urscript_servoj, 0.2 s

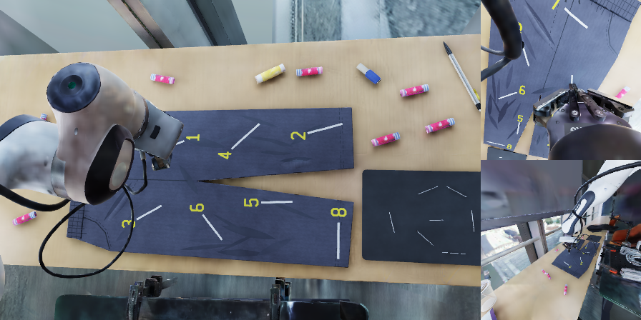R joints 38 45 -29 -105 34 142 57, 625 108 29, 0 0 -100, 93 37 0, 1. Camera 454 -191 850, 17 18 -97, 5 -98 -17
servoj([0.6590, 0.7890, -0.5100, -1.8332, 0.5877, 2.4761, 0.9927])
rq_move(253)

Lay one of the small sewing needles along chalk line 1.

servoj([0.6497, 0.8128, -0.5036, -1.8109, 0.5859, 2.4708, 0.9875])
rq_move(207)
